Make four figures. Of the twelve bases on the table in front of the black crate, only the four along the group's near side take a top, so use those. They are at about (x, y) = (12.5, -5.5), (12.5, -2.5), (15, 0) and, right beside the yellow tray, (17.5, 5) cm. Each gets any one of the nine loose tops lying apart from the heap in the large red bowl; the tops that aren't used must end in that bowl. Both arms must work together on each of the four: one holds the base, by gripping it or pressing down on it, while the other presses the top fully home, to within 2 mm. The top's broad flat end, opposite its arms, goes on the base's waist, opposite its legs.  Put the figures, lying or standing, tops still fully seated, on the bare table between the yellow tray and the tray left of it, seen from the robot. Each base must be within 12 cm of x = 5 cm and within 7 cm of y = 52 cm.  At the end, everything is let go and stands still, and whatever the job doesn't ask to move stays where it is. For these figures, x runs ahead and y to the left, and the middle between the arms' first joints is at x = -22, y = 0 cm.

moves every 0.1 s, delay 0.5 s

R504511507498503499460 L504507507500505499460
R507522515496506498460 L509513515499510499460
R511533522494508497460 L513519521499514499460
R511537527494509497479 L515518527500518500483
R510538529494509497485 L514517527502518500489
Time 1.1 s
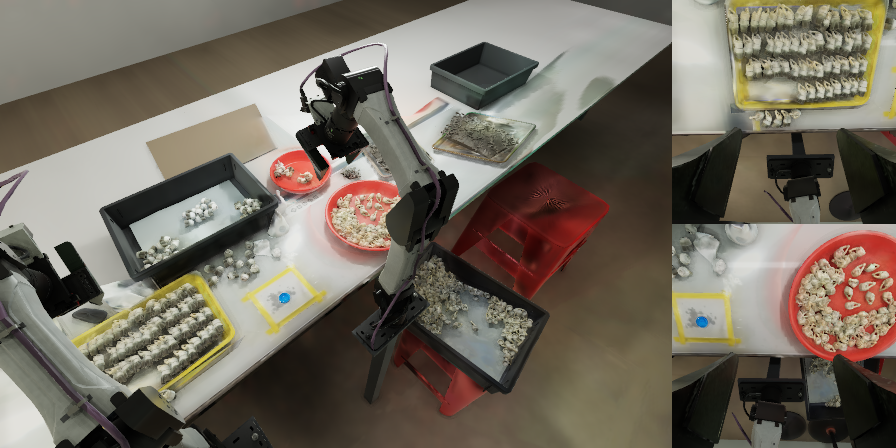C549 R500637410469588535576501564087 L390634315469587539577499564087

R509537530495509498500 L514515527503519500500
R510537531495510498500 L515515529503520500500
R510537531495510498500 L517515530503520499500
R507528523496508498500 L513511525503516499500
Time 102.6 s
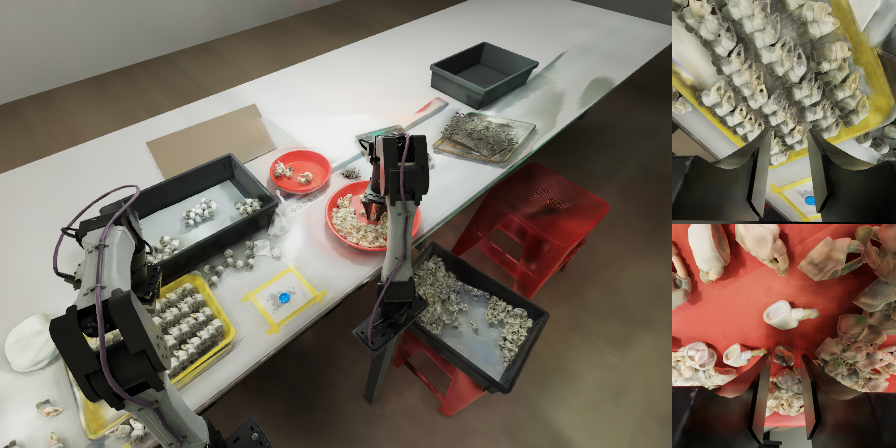C549 R532708434499600500593501464027 L397680344468594490485505599033

L519505529505487501500
L521507527504487500500
L521508528505485500500
L522510535506484499500
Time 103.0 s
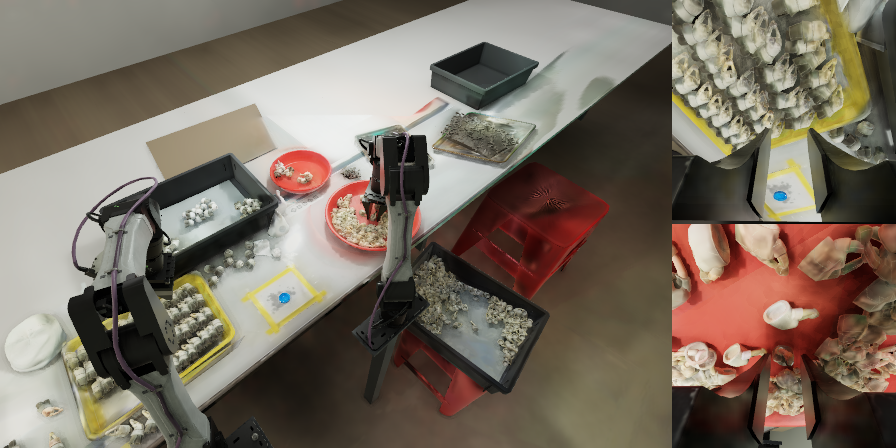C549 R532708434499600500593501464027 L402682354468594489473502596033

L522509527504488499500
L519513520504489498500
L515513514504490498500
L514514514504491498500
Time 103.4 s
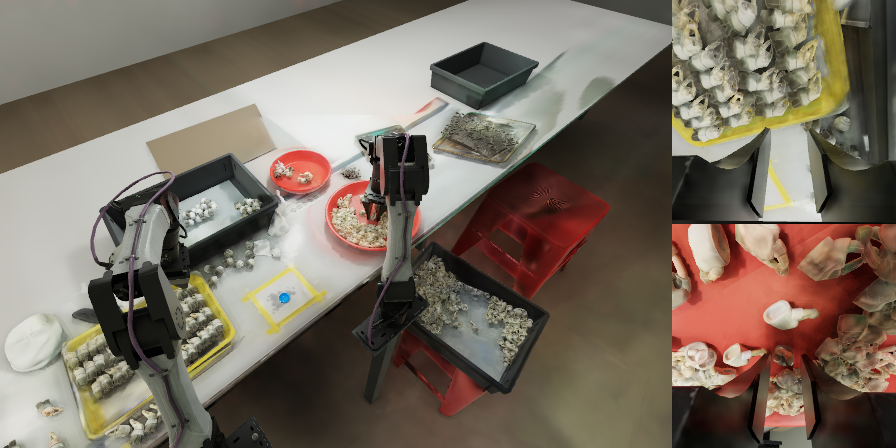C549 R532708434499600500593501464027 L407686364468594488460498592033

L514516515504493499500
L514514516504495499500
L512512515505497499500
L509510513505498499500
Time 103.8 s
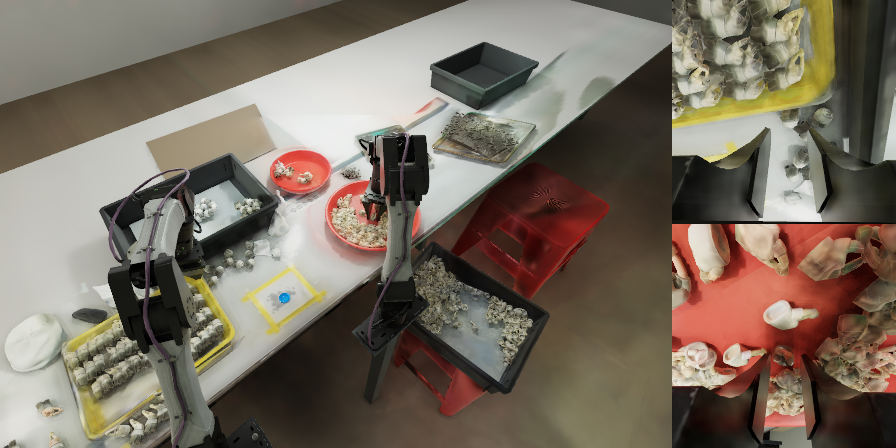C549 R532708434499600500593501464027 L411691370470595487449496586033

L507510512505499499500
L508513510504499499500
L508515509503499499500
L508515509504499499500
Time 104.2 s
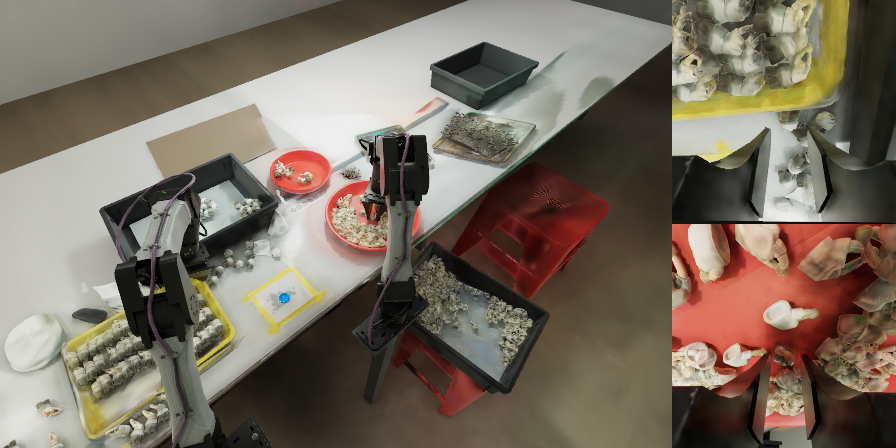C549 R532708434499600500593501464027 L413695371471595484445497583033

L508513509504500499500
L508510509503500499500
L507505510504500499500
L507504510504501499500
